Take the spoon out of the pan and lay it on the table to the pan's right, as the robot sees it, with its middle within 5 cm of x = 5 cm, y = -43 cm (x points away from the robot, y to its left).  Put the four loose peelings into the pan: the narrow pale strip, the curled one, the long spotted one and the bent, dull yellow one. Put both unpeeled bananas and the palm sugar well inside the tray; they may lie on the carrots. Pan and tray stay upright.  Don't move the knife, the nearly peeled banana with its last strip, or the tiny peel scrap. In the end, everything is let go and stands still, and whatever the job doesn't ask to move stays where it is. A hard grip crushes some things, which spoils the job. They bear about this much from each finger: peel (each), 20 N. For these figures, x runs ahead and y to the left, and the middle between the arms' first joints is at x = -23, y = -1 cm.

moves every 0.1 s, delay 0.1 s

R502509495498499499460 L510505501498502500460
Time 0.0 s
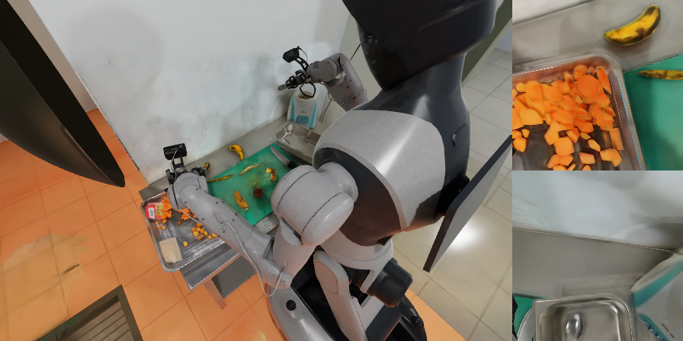C551 R536643495442559556570501572121e622655426 L436667386470558576594503535121e517664302

R505519489497499498460 L521511501496505500460
R508527485495498497460 L530516502493508500460
R509530483494498497460e525500498 L533518501491509500477e501497478
R509530484494498497460e528497501 L533517502492509500489e497496475
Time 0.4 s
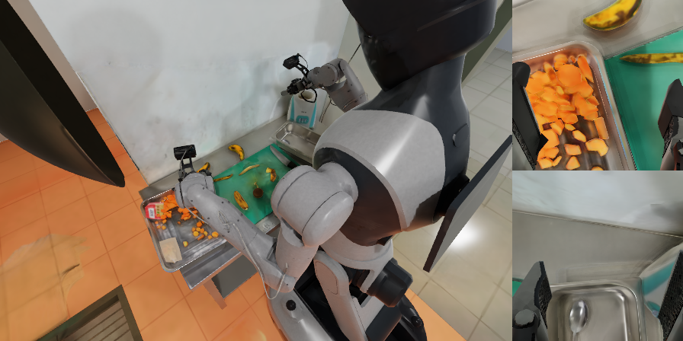C551 R537650490442563551568503573070e625657423 L445671386476563573596505527073e519664300

R511531485495498495469 L533518501492509500500
R510531484494498495484 L534517502492509500500
R508530482493497496495 L533517502491510500500
R508530482493497496500e522495500 L533517502491510500500e491494482
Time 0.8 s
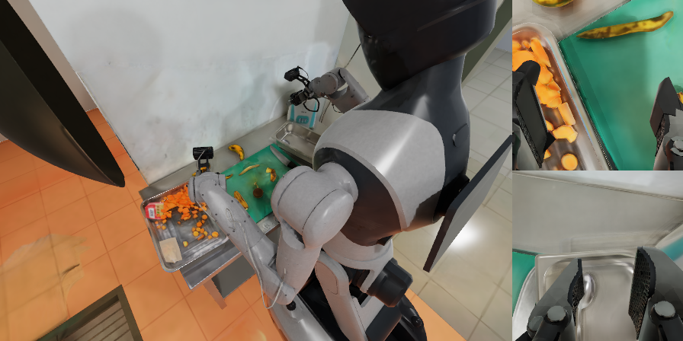C551 R541662484444571544566506575031e634657422 L458678387485572568599508514066e519663293

R509530483494498496500e525493502 L533517502492509501500e488493479
R512531485495498495500 L534517501492510501500
R510531483494498496500 L534517501492510500500
R509531482493497496500 L533517501492509500500
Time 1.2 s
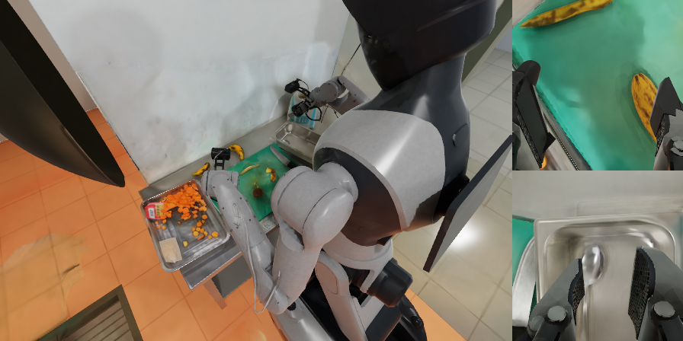C551 R544674477447577535564510576031e641656421 L471685388493579561600509499066e516661288

R509531482493497496500e517494500 L533517501492509500500e483494491
R509529484494498496500e517492503 L532515502492510500500e476493491
R510529487495498495500 L529515501491511501500
R508526487494498496500 L527514502491509500500
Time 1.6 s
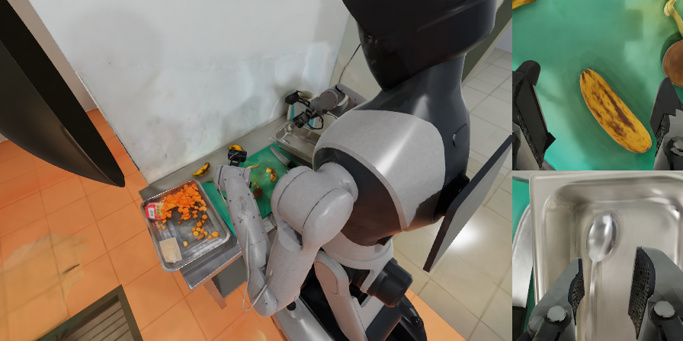C551 R547686470449582526562514578031e646655420 L485692388501586551599508485066e511660286

R507524486493498497500 L525512502492509500500e478495505
R507522488493498497500e507493505 L522510502493509500500e472493504
R506520489494498496500e507491509 L518510500492510501500
R506511497497499497500 L511506501495506501500
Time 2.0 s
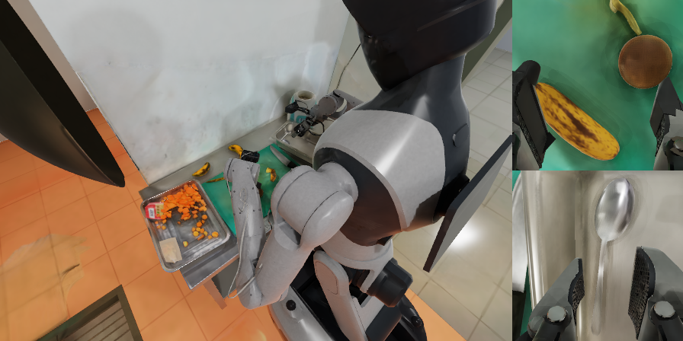C551 R549695464452586516560519578031e648654419 L494696389507591540596505472066e503658288

R503508497497498498500 L510505502496505501500e478493506
R503510495496498497500 L511506500494506500500e472490508
R503509496496499498500e502493508 L506505500495506501500
R501507496496499498500e502491510 L505504501495505501500
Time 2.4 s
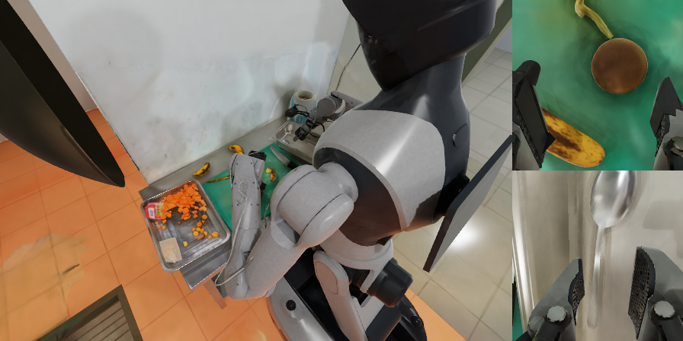C551 R550699461454589509558522578031e648652422 L499699389510594532593503463066e495656292

R504506499497499497500 L507504500495506500500e479491510
R502505498497499498500 L505503500496505501500e476488509
R502505499 L502503500497504501500
R501505498498499499500e502493508 L504503501497503500500
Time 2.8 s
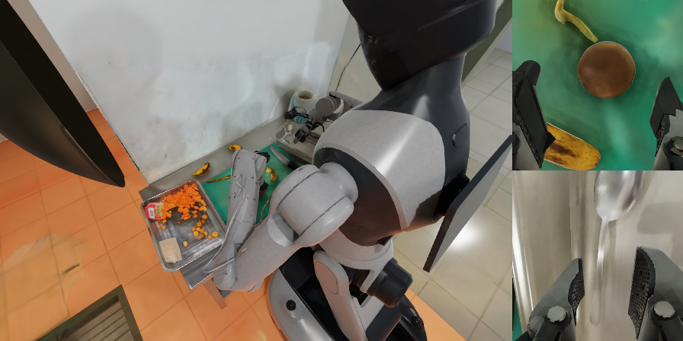C551 R552701460457590505558523578031e648651424 L502700389511596526590501457066e489653295

R501505496498499499500e502491509 L505503500497503500500e484491508
R503505500499499498500 L505503500498503500500e482489507
R502503500
hold
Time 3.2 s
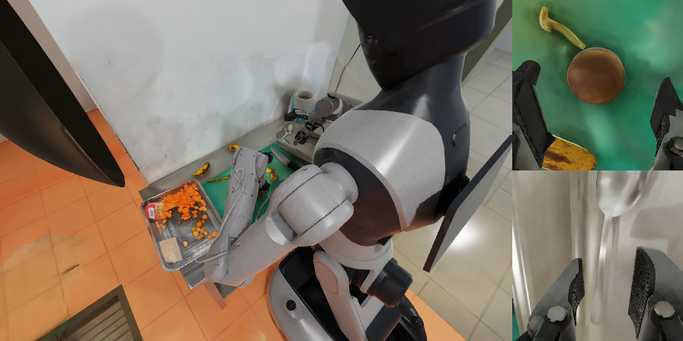C551 R552703459458591502557524578031e649649426 L504701389513597523588499453066e484651298

hold
hold
R498502500497502500500 L499502500
R497505499494504501500 L498504499
R496505499493504501500 L498505499e487489500
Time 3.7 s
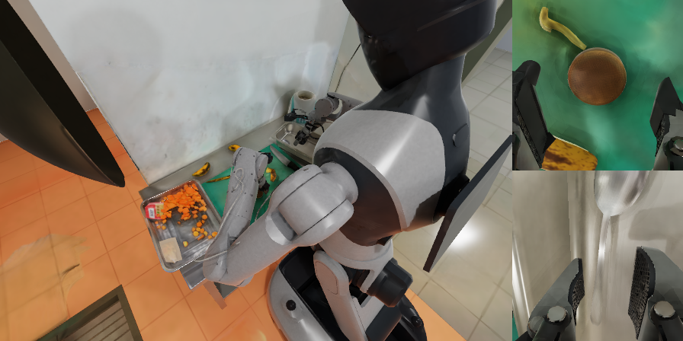C551 R552704459458591500559527577031e648649426 L503702389513597523588499453066e483650298

R496505499493504501500e496498504 L498507498e483486501
R495505499493504501500e497497505 L496507498
R498505501494504501500 L498506499
R498505501497503501500 L499505500e490492502
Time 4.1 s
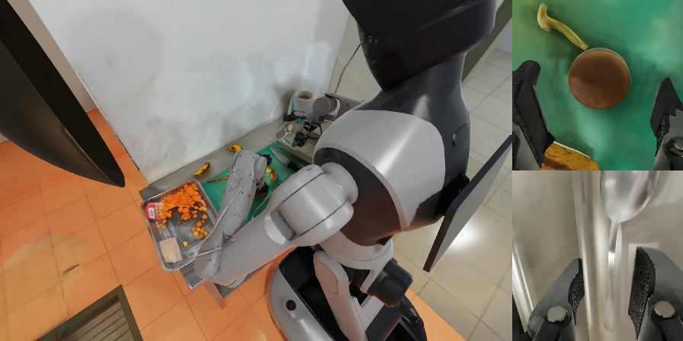C551 R550706458457590493562535570031e647649427 L503704389513597523588499453066e479646298

R497506499 L500506500e488489503
R498507497498501500500 L498506499
R499506497e500497504 L499505499
R498505498e501496505 L499504499
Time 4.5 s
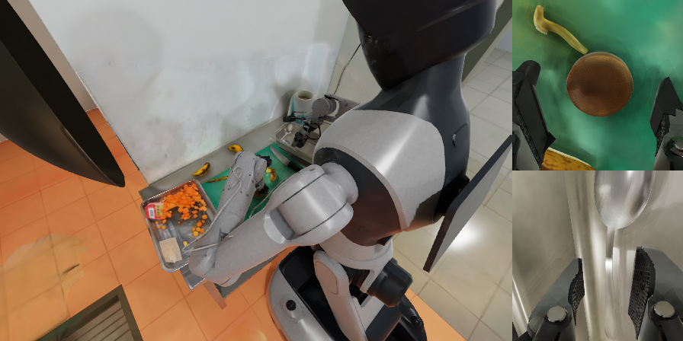C551 R549708458456589491563538568031e646650427 L503706389513597523588499453066e476644298

R500504501 L500504499e492492503
R500504501 L500505499e491491504
R499504500 L498504500
R499504499 L499504500
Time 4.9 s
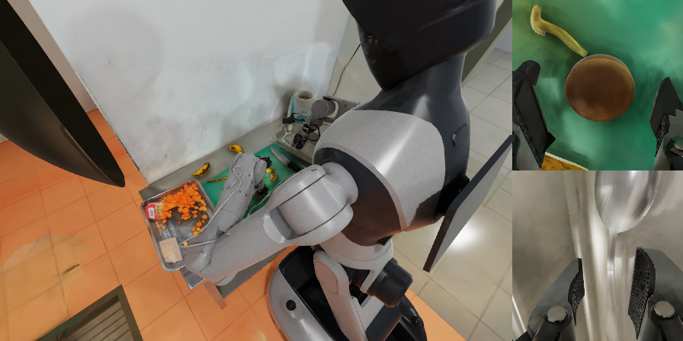C551 R549710457456589491563538567031e646649427 L503708389513597523588499453066e474642299

R498504498 L500503500
R498504499 L500503500e495495503
R499505498 L501504500e494494504
R500500500 L500500500
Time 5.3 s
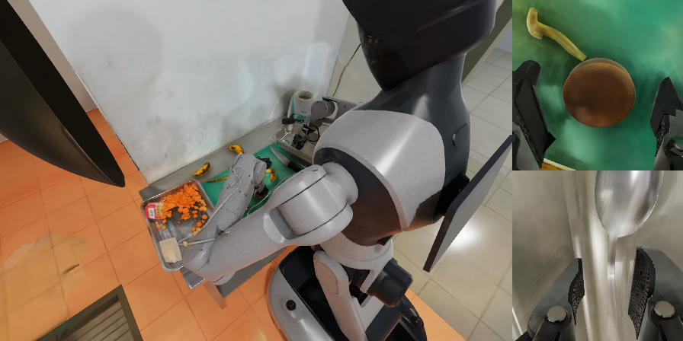C551 R548711457455589492563538567031e645649427 L503709389513597523588499453066e474641299

R500500500 L500500500
hold
hold
R500503500500500500494 L500500500500500500494
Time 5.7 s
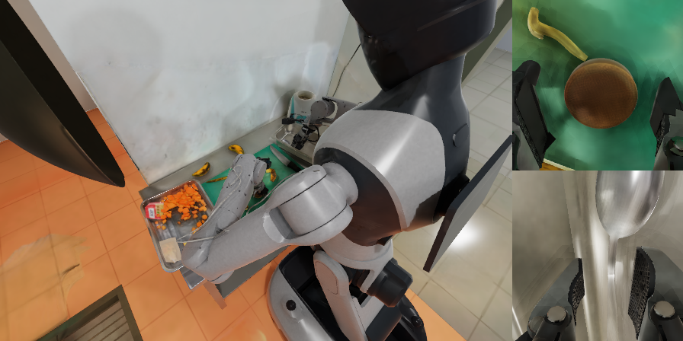C551 R548711457456589491563538567031e645649427 L503709389513597523588499453066e473640300

R500505500500500500494 L500500500500500500494
R500505499500500500488 L500500500500500500488
R500504499500500500488 L500500500500500500488
R500503498500500500488 L500500500500500500488
